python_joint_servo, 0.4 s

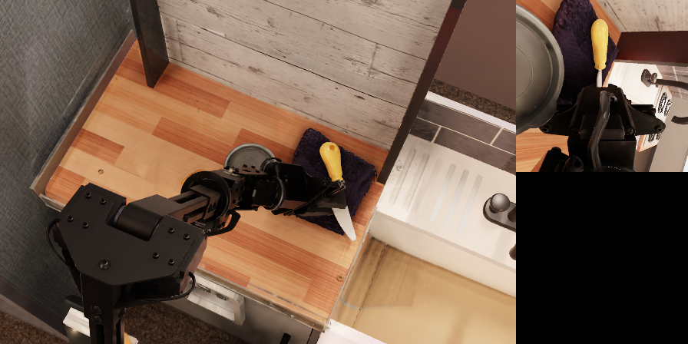R joints 3 21 40 -95 38 52, 332 -90 36, 47 -61 -64, 36 -53 77, 13. Camera 22 -147 866, 34 17 -93, 45 -89 0
arm.servo_j([0.056, 0.363, 0.705, -1.653, 0.670, 0.916])
arm.gripper.move(0.013)

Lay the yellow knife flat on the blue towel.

arm.servo_j([0.091, 0.294, 0.729, -1.567, 0.681, 0.848])
arm.gripper.move(0.015)
